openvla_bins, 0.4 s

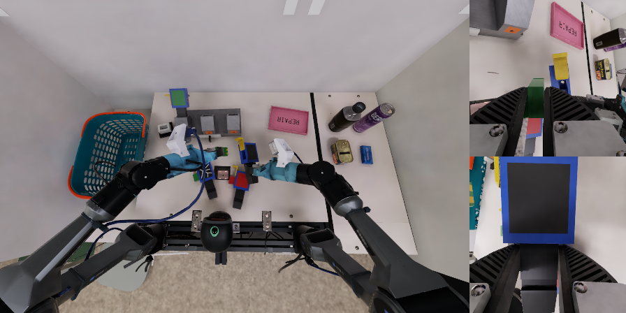R 64 40 596, -68 -4 73, 73 -3 68, 36. L -56 -14 542, 63 -23 75, 75 -8 -66, 14. Camera 698, -1 -28 -96

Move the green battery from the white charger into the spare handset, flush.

128 128 128 128 128 128 0 147 138 123 114 143 114 0
